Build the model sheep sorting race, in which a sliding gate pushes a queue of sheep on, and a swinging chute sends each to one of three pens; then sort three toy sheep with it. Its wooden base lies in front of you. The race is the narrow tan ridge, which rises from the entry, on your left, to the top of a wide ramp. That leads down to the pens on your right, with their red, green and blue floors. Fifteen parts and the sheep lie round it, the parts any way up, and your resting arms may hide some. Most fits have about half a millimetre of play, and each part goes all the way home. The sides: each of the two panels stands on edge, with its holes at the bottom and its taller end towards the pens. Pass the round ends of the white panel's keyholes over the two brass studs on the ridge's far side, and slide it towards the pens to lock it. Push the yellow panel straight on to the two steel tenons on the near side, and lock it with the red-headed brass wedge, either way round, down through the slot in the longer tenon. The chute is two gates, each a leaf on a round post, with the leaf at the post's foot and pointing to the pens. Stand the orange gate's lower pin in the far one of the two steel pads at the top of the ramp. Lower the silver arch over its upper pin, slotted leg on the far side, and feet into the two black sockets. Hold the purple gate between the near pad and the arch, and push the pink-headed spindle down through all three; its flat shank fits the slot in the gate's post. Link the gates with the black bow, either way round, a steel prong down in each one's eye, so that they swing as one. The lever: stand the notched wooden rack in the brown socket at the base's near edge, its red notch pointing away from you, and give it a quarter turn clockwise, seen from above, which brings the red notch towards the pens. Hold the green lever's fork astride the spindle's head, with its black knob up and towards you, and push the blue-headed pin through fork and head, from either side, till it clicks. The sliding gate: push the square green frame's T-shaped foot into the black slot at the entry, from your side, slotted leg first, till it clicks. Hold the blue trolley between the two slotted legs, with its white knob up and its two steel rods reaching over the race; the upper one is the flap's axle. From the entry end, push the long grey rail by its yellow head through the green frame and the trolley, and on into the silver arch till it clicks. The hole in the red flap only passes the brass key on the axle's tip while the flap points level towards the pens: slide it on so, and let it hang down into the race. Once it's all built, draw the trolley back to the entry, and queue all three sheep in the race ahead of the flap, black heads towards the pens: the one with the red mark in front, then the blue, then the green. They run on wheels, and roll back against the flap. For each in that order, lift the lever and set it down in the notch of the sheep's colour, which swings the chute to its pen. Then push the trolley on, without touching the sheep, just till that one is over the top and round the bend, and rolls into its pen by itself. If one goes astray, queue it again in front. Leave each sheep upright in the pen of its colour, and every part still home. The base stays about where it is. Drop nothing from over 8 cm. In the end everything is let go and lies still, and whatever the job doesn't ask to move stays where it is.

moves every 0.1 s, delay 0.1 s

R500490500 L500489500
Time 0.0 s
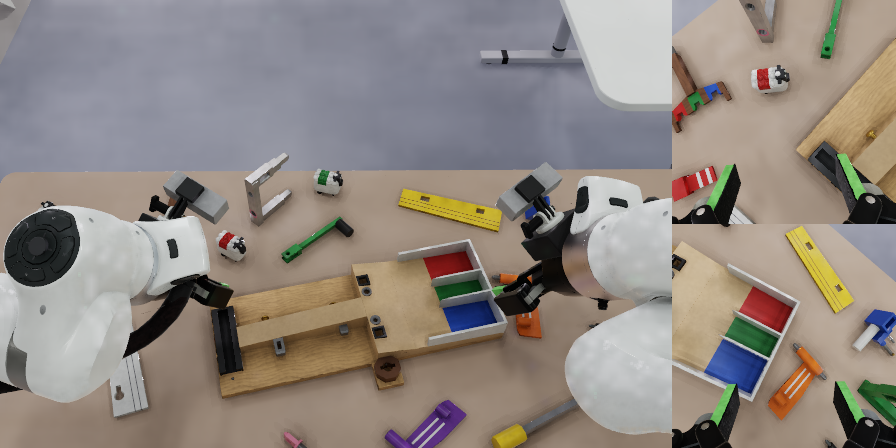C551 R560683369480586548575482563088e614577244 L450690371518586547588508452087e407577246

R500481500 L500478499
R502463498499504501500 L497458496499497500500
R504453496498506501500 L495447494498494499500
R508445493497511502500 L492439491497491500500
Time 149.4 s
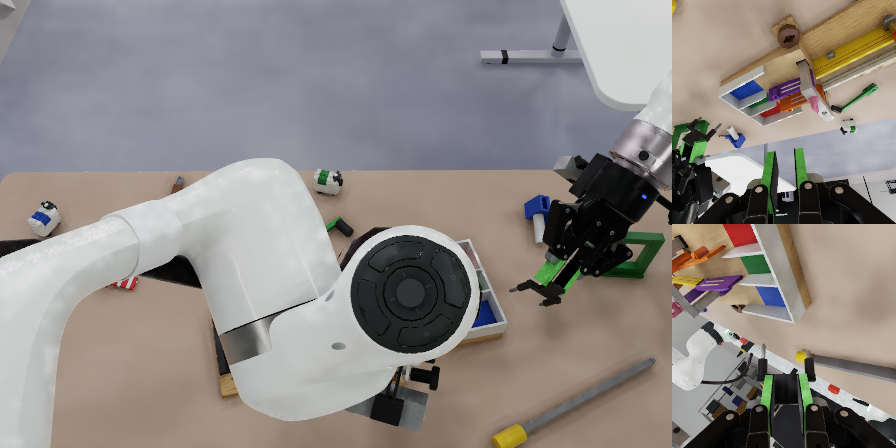C551 R566678361446565447583553480025e648597292 L520656344511584553402500521020e415578244

R467491509486523477490
R466492510489526478490
R464493511492527480490
R462495511494530484490
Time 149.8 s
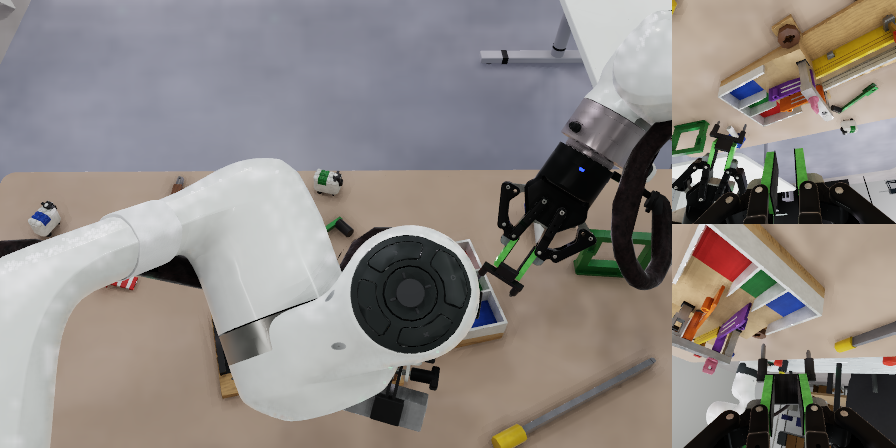C551 R552674365450572452580517442025e634591292 L520656344511584553402500521020e415578244

R460497510496533487490e460479477
R462502510496535494490e462480471
R462504510497535500490
R475514507497527506490
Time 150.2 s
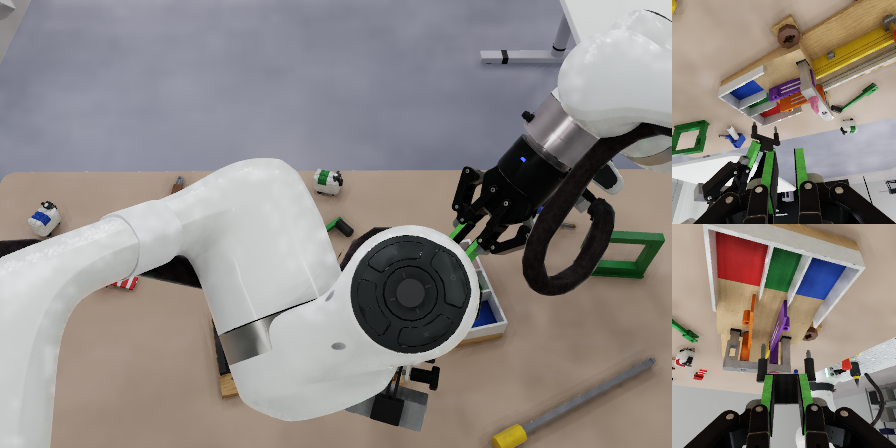C551 R535673370442577473544501410025e620584284 L520656344511584553402500521020e415578244

R488522504497519508490
R497519502498509506490
R499514502
R499505501
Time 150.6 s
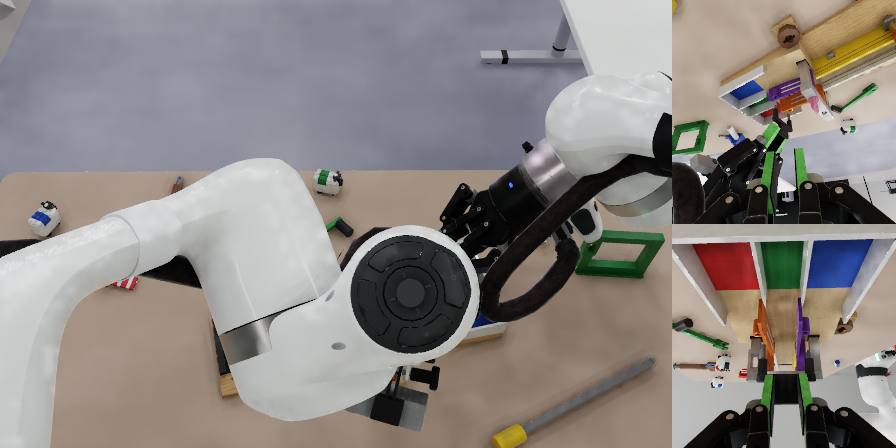C551 R529680371431570484523501403025e618582282 L520656344511584553402500521020e415578244

R500503502
R501501501
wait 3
R501502503
R500503504500499499490
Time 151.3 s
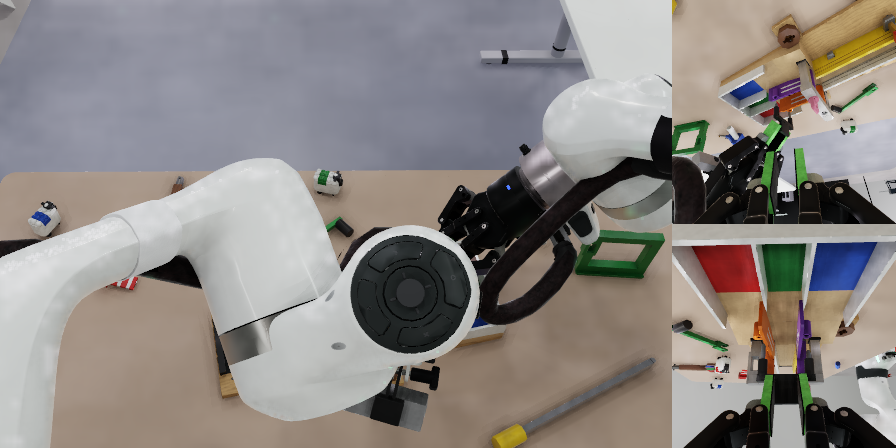C551 R529681371431571484523501403025e619583283 L520656344511584553402500521020e415578244

R500504504
R500504504499499501490
R501504502
R500504501
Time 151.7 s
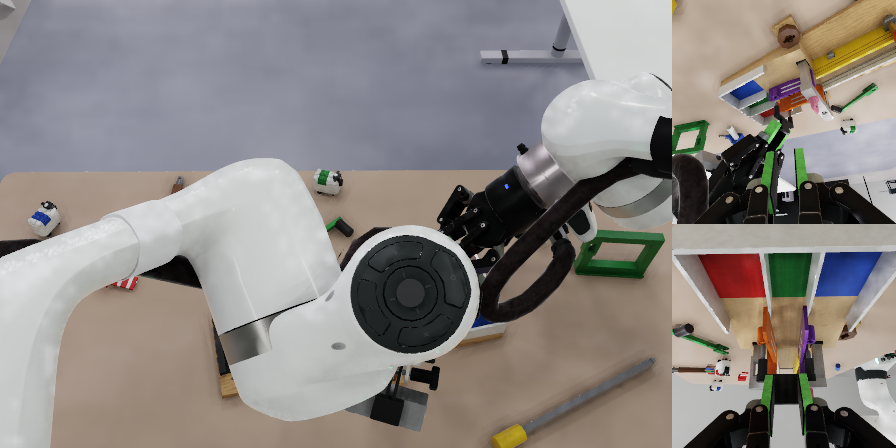C551 R529683372431570483524500403025e621584286 L520656344511584553402500521020e415578244

R500504501
R499505501
R500503501
hold
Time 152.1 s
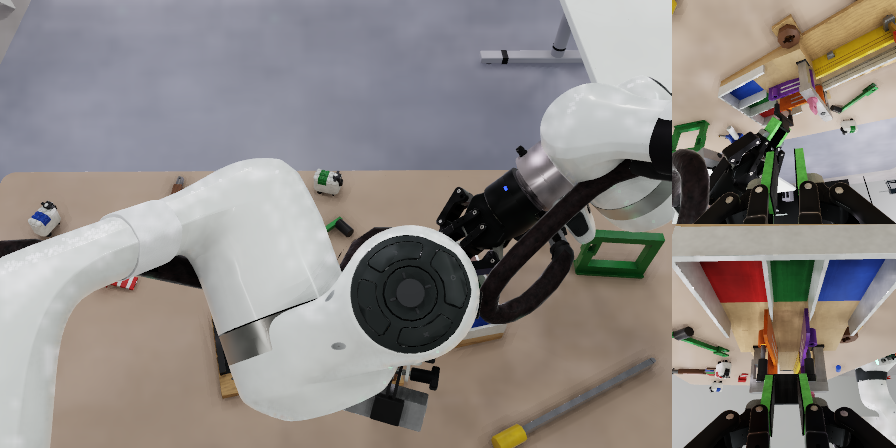C551 R529684373431570483524500403025e621585287 L520656344511584553402500521020e415578244

hold
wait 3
R501501498
R501501496
R501502496
